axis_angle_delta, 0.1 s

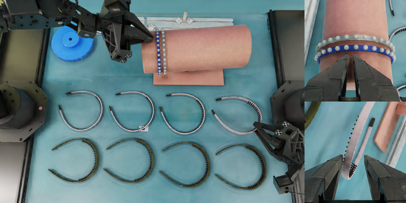R -63 -300 56, 58 60 -55, 39 39 83, 26. L 152 25 211, 5 -84 -53, -100 -5 -1, 0. Camera -149 2 690, 26 3 -96, 1 -100 -2

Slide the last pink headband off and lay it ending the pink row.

right position: 0.3 -0.1 0.0; rotation: 0.28 -0.96 0.06 1.1; gripper: 2.7
left position: -0.2 0.3 -1.2; rotation: 0.94 0.27 -0.21 1.9
